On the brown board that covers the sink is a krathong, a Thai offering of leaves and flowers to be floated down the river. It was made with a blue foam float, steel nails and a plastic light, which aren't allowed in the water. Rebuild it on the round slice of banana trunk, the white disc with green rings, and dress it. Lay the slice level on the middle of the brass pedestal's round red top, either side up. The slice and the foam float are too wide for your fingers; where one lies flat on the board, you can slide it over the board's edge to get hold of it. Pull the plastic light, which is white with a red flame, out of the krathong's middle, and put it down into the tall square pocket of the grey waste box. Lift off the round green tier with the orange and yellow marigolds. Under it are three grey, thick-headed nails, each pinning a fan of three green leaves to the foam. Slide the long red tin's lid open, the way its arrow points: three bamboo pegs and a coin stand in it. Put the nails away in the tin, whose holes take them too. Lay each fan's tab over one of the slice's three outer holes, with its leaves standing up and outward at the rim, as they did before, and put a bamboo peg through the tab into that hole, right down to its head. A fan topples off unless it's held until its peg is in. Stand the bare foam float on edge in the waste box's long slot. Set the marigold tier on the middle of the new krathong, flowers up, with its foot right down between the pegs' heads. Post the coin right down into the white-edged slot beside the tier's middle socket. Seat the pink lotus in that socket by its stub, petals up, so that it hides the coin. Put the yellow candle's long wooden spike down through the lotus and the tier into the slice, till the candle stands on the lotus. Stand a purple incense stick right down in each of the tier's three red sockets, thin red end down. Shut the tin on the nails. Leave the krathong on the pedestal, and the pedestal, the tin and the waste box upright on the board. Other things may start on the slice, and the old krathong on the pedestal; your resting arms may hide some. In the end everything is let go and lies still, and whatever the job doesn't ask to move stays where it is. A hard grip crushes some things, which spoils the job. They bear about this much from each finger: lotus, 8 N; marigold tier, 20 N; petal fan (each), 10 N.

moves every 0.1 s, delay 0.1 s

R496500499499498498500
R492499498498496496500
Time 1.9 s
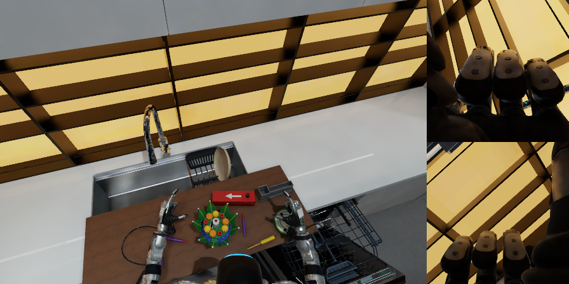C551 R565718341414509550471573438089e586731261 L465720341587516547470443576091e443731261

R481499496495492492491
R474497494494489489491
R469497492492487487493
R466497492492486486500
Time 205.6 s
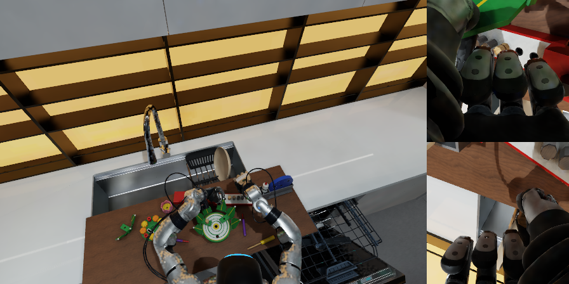C551 R528727365508600502542499409013e565703306 L507721342560564452526541587004e454702302

R495476476501495502500 L501505500502501499500
R494475475501495502500 L501503501
R495472473501494503500 L501504499
R495469472501494503500 L500505499
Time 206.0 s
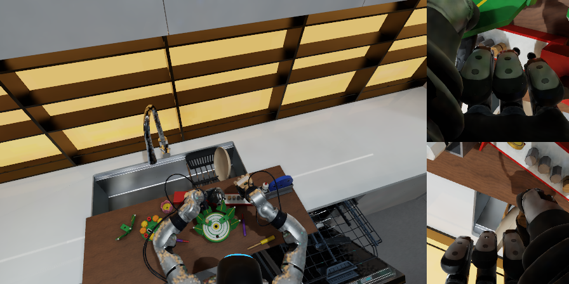C551 R527719356506600503546500411013e569701305 L507724342559565453527540588004e454704302

R494469470501493504500 L501504499
R493470468501493504500 L501502500
R494474470501494503500 L501501500
R490480468501491504500
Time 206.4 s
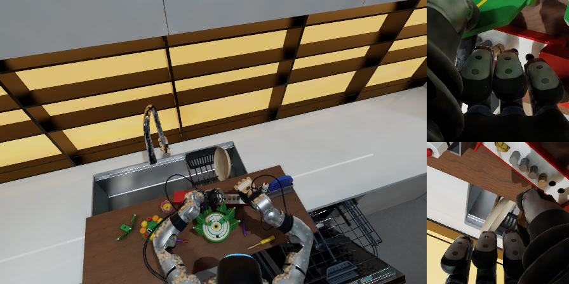C551 R526708346502600504553502415013e573698303 L507725342559565453527539588004e453705301

R487485466501489505500
R488489470501490505500e508491495
R484501472501489506500e507497495
R480512472501487506500
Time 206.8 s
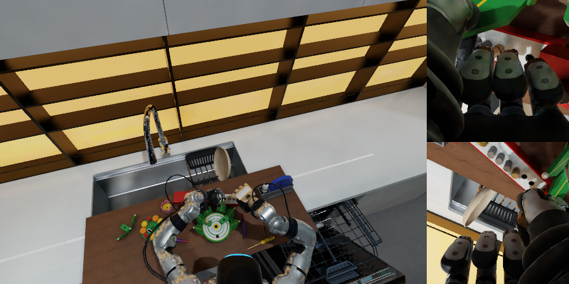C551 R522702335495600506562508422013e574696302 L507725342559565453527539588004e453705301

R482513479500489505500
R484519490500491504500
R483527497500492504500
R484529499500492503500
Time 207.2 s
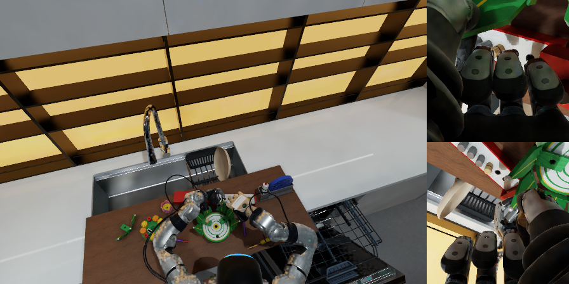C551 R516708329488599505571512431013e576699301 L507725342560565453527539588004e453705301

R486525502502494502500
R488522503502495502500
R489521504502496501500
R491517503501497501500
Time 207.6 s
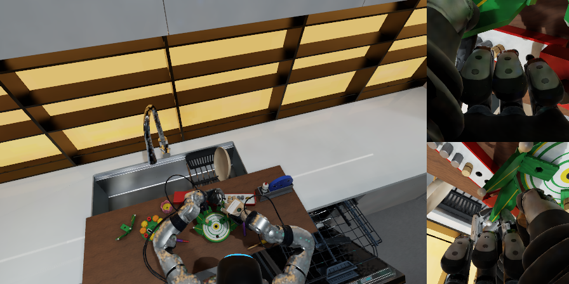C551 R511717329485599505576515437013e575706301 L507725342560565453527539588004e453705301

R493514503501497501500
R495511503
R496510502
R496509502501499500500
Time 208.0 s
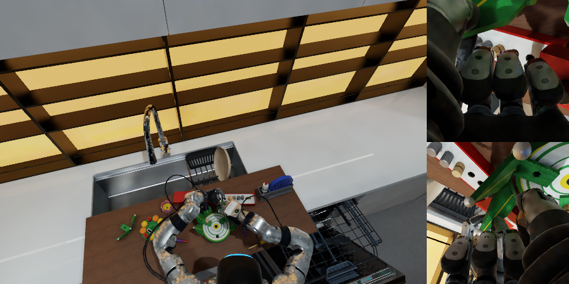C551 R509721329483598505578516439013e575709300 L507725342560565453527539588004e453705301

R496510501500498501500
R495509502
R495509501
R497506501
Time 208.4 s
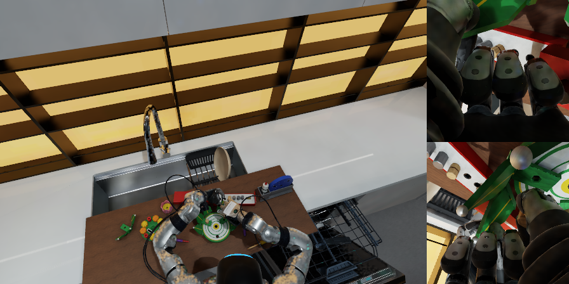C551 R508724330482598505578517440013e575710300 L507725342560565453527539588004e453705301

R499504501
R499502500
R499502500
R499502500
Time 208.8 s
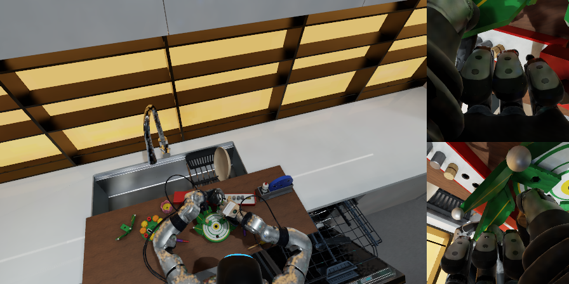C551 R508724330482598505579517441013e575711300 L507725342560565453527539588004e453705301

R499502500
hold
hold
hold
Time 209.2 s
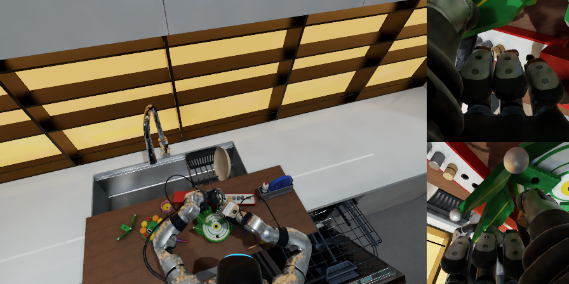C551 R507725330483598505579517441013e574711300 L507725342560565453527539588004e453705301

hold
R500501500501500497500
R500501500502499494500
R499501499503499490500
R499501499504500487500
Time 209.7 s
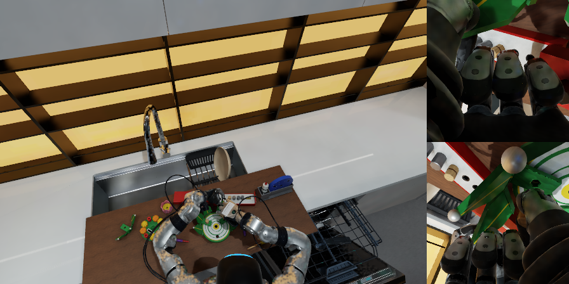C551 R507725330487599506580514441013e573710301 L507725342560565453527539588004e453705301

R499502499504500487500
R501502500503501489500
R501501501502501494500
hold
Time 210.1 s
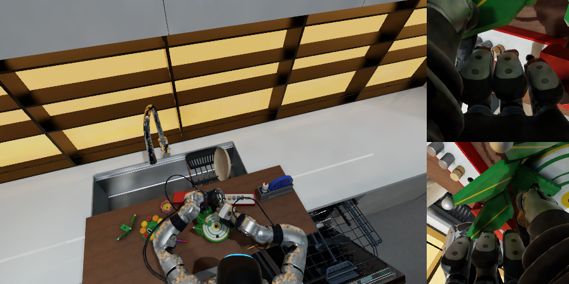C551 R507726329500600510581505442013e570707304 L507725342560565453527539588004e453705301

R501500501
R500500500
R500502500
R500504500
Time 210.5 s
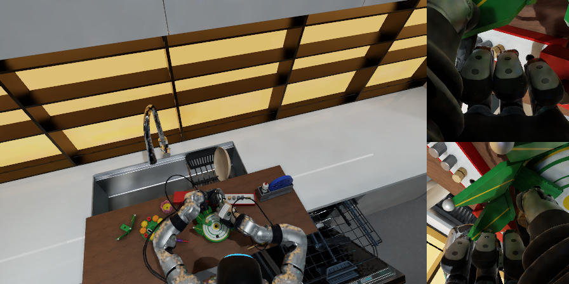C551 R507726330502599510581504441013e570707304 L507725342560565453527539588004e453705301

R500506500
R500506500
R500507499
R500509499
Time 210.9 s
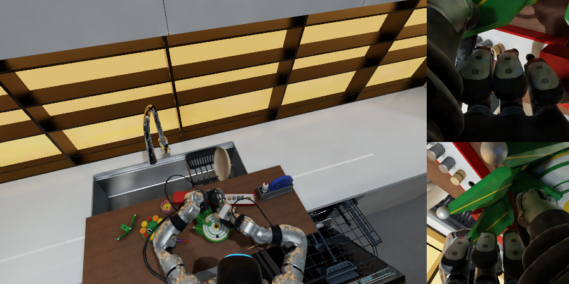C551 R507728330502599510581505441013e570708303 L507725342560565453527539588004e453705301

R500506499
R500506500
R500506500
R500506500
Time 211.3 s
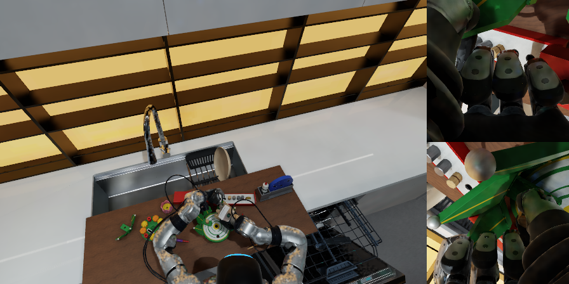C551 R507730330502599511581505442013e570709303 L507725342560565453527539588004e453705301

R500505500
R500504500
R500504499
R501503499
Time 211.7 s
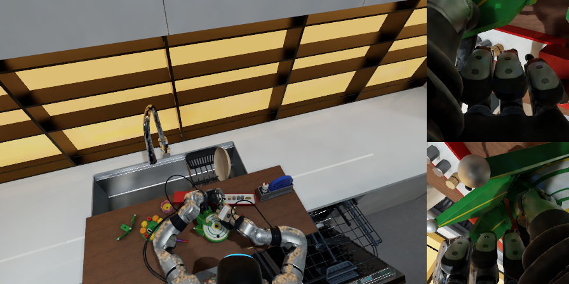C551 R507731330501599512581506442013e570710303 L507725342560565453527539588003e453705301

R500503499
R500503498
R501503498
R501503498
R501503499
R501503499
R501503499
R501503499
R501502499
R501502499
R501502499 L500499500500500500525
R501503499 L500499500500500500525
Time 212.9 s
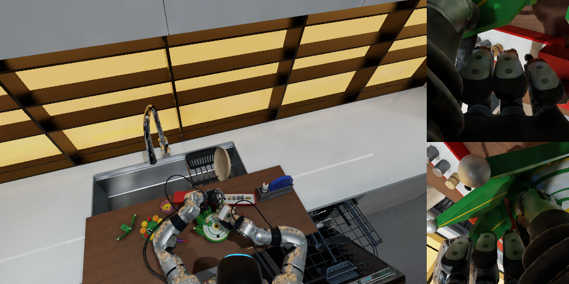C551 R507731330501599511581505442013e570710303 L507725342560565453527539588007e453705301

L499500501500500500513
hold
hold
hold
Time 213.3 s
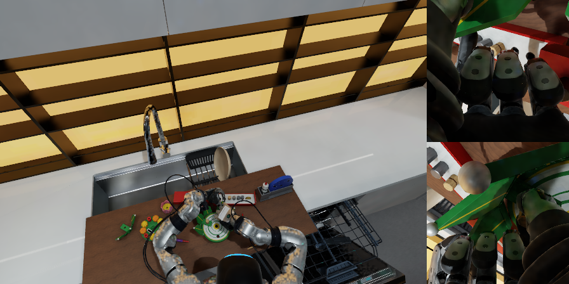C551 R507732330502599511581505442013e570710303 L507725343560565453527539588021e453705301

L498499501
L496497502
R500499500499500500514 L492493506
R500499500499500500512 L489489510
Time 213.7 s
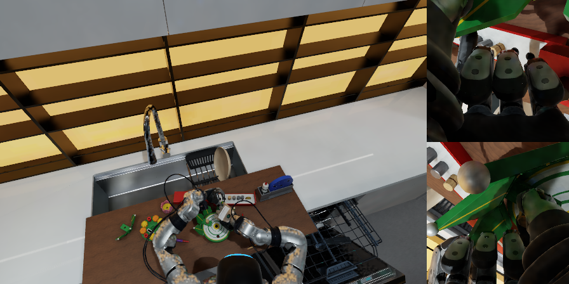C551 R507732330502599511581505442014e570710303 L507724342559564452528540587021e453704301

R500499500500500500505 L485487512501498500500
R498496501 L482487512501497500500
R498496502 L485480504502496496500
R499496502 L489473497504494492500
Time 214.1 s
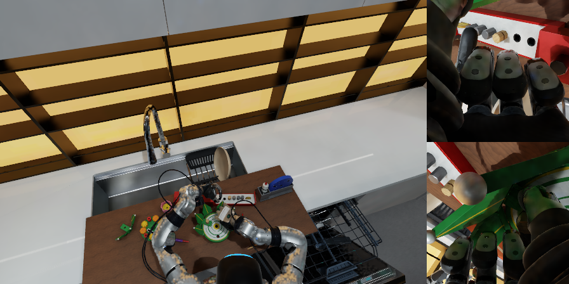C551 R507733329503600509581503441018e570710303 L503718345560564452529538588021e452701301

R499495501 L495467487506493487500
R499494501 L499467481506493485500
R499494501 L500471482505494487500
R500490501 L495471481506493488500
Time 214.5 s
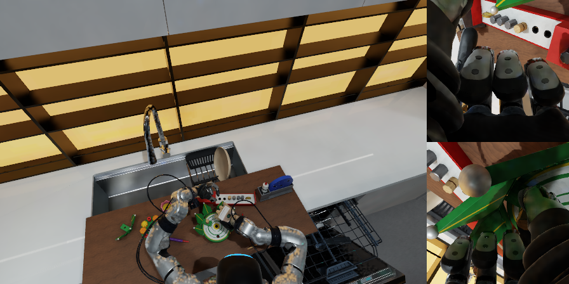C551 R507732330502599510581504441018e570710303 L501707341572558461528528592021e448701297

R500487500 L488472479507491487500
R500490499 L489482485505492491500
R500488499 L481491487505492495500
R500485499 L470500488504490499500
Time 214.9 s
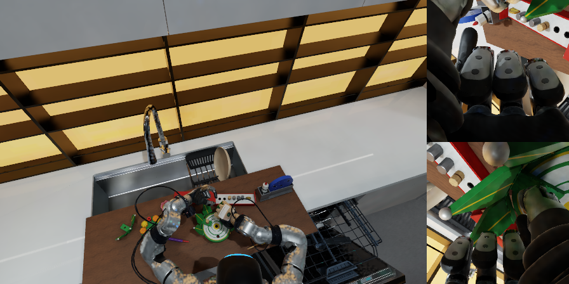C551 R507728330502599510581505441018e570708304 L498698334581551471524517596021e443703292

R500484500 L467503488504489500500
R500486499 L467502488505490500500
R501486500 L464505489505490501500
R501485501 L461506489505490502500
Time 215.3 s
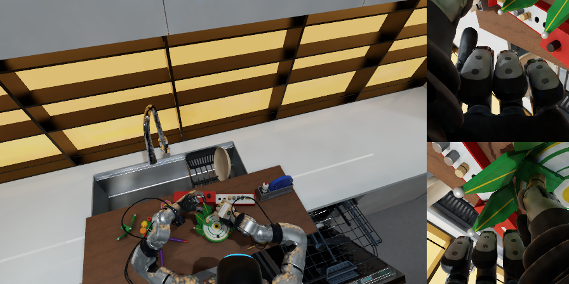C551 R507723330502599511581505442018e569705304 L487700330584551482513513598021e437707283

R501489501 L473501493505493501500
R501492501 L471500494506491502500
R501494501 L466504492505490503500
R501493501 L459508490505488503500
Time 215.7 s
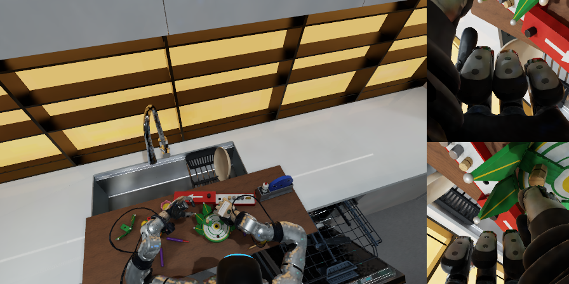C551 R506720329502599511582505442018e569703305 L476702326584553491505509599021e434710273

R501495501 L470502494505491502500
R501497501 L469502494505491503500
R501498501 L465506492504491503500
R501498501 L458511490504489503500
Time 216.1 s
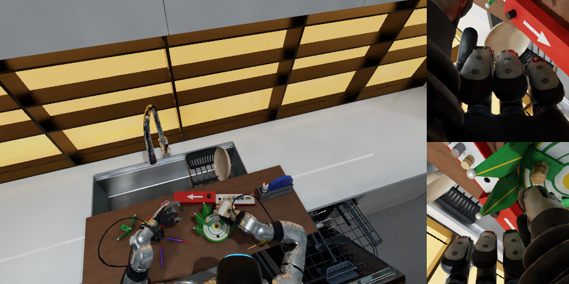C551 R506719329502599510581505442018e569702305 L466704323584555502496503600021e434715264

L468506493504491503500
L468507493503491503500
L465509491502490503500
L458512489502488503500
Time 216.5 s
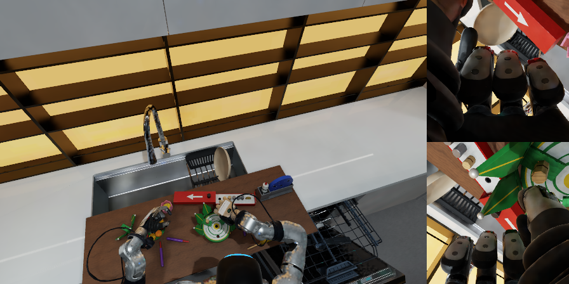C551 R507718330502599510581504442018e569702305 L455706319582556513486497599022e435719257

L469509492502491503500e506509490
R500497501 L469509491502491502500e506509492
R501494502499501501500 L465511490501491502500
R501492502 L459513487501489503500
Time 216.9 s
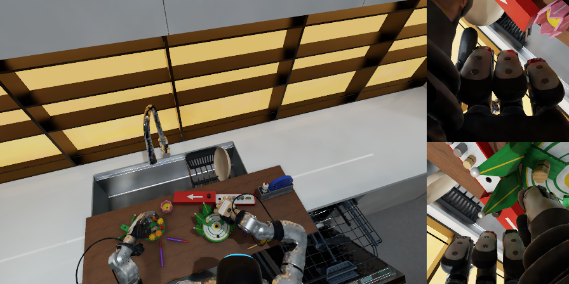C551 R507718330502599510581505442018e568702305 L444708316579557524476492597022e437723253

R501494501 L470511491500492503500
R501494505498502502500 L470511490500492502500
R502493508496504504500 L467512489501491502500
R502492511495505505500 L460514487501489502500
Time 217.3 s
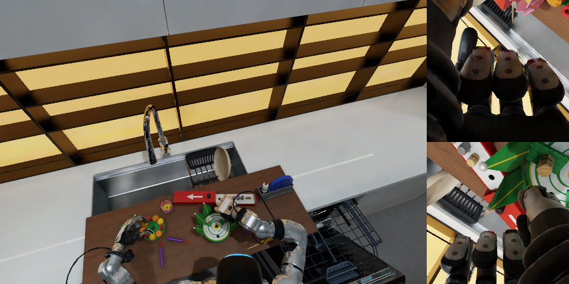C551 R507715331500600508580505440018e568701305 L432710313575557534467487594022e439725251

R501493508496504504500 L471511490500492502500
R502496511495505505505 L471512490500492503500
R502499515494507507505 L468514489501492503500
R503500518492508508500 L462516487501490504500
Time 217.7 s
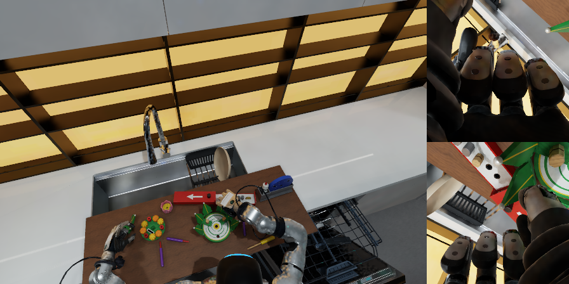C551 R508713335495600503575506435020e568700305 L421713310569557544459482589022e439726251

R503501521490510509500 L463520489501490508500
R504501523489511511500 L464524491501490512500
R503502517491508509500 L475520495500493510500
R503502518491508509505 L479525497500493513500
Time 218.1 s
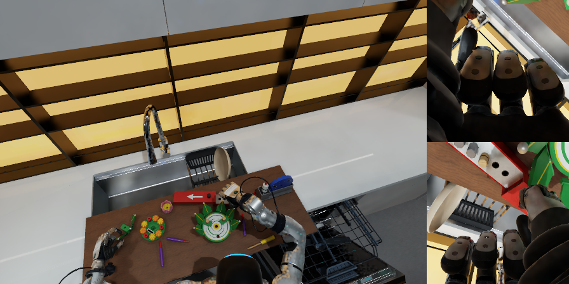C551 R510713343484598494566506425020e568701306 L409720307559560554450474583022e440726251

R503501521490510510505 L479530499500492518500
R502502516492508508500 L486525499499495514500
R503501518491508509500 L487527500497496514500
R502500521490509511500 L484529500498494516500
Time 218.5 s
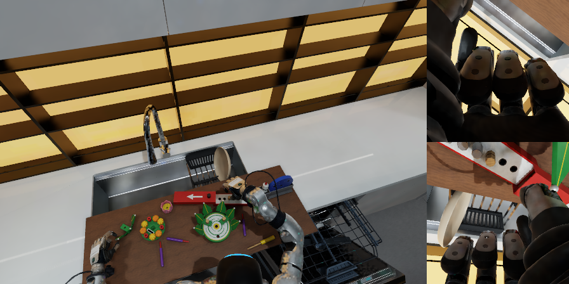C551 R512713350473595486556504417023e566702306 L402728307543567561448463577022e440727253

R503505524489511512500 L486528500498495515500
R503508523490511511500 L490521499498497512500
R501520516493507508500 L495512498497499507500
R501532510495504505500 L498507498497500504500
